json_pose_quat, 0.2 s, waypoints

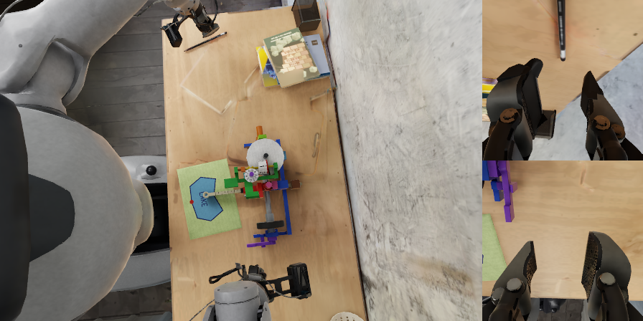R 344 -193 175, 23 0 -97, 5 -100 1, 42. L 269 604 74, 31 12 -94, -35 94 0, 30. Camera 310 -26 949, 2 19 -98, 99 -10 0
{"right": {"position": [0.344, -0.193, 0.175], "rotation": [0.003, 0.993, 0.025, 0.117], "gripper": 0.042}, "left": {"position": [0.269, 0.604, 0.074], "rotation": [0.168, -0.176, 0.969, 0.033], "gripper": 0.030}}

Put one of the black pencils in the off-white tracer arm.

{"left": {"position": [0.271, 0.602, 0.072], "rotation": [0.168, -0.174, 0.970, 0.032]}}
